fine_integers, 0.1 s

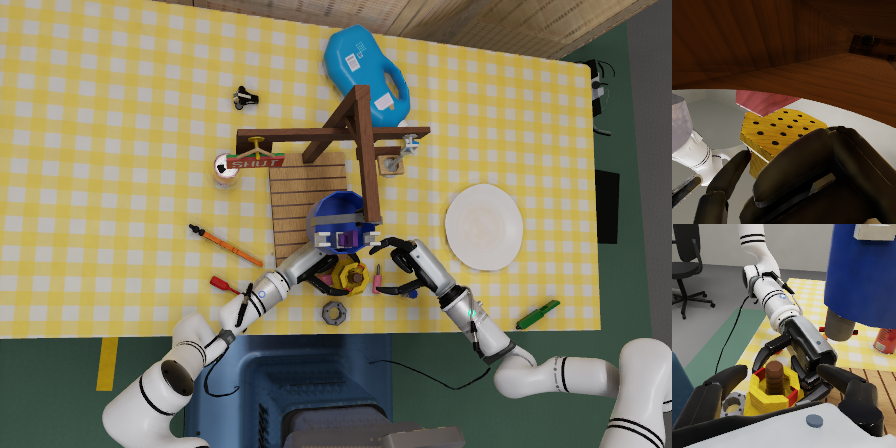R 348 -44 168, -18 94 -27, 98 19 1, 60, tips -6 60 135, -6 138 142, -14 89 85, -32 88 81, -51 93 79. L 336 -10 104, -38 -91 16, 90 -40 -15, 58, tips 13 58 135, 15 135 143, 20 86 84, 37 87 77, 56 94 73. Camera 347 258 1032, 10 -25 -96, -1 -97 25
34820,-4416,16824,-12391,-15203,-9527,5980,-602,6046,13513,-573,13842,14225,-1387,8879,8538,-3190,8817,8120,-5101,9329,7869,33562,-998,10414,13035,10288,-17006,5794,1310,5786,13542,1496,13451,14301,2019,8638,8383,3740,8748,7722,5556,9411,7261

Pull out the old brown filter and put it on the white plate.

34433,-4560,15813,-12334,-15520,-9198,6665,-607,6116,13510,-573,13789,14220,-1387,8879,8538,-3189,8817,8120,-5102,9329,7871,33542,-999,10419,13064,10278,-17020,1218,1313,5760,13542,1497,13436,14300,2019,8638,8382,3740,8748,7722,5556,9411,7260
